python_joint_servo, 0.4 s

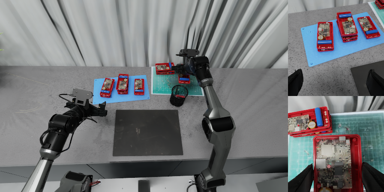R joints 7 115 -121 -3 67 10, 515 -218 154, 57 2 -82, -4 -100 -5, 60. L joints -14 57 -58 -3 44 0, 295 223 189, 79 -19 -58, -23 -97 -1, 86. Camera -95 18 821, 56 -2 -83, -1 -100 2
right.servo_j([0.118, 2.000, -2.110, -0.050, 1.167, 0.178])
right.gripper.move(0.060)
left.servo_j([-0.238, 1.001, -1.015, -0.046, 0.776, 0.001])
left.gripper.move(0.086)

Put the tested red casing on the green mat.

right.servo_j([0.041, 2.086, -2.189, -0.025, 1.187, 0.107])
right.gripper.move(0.048)
left.servo_j([-0.237, 0.984, -1.053, -0.059, 0.791, -0.003])
left.gripper.move(0.084)
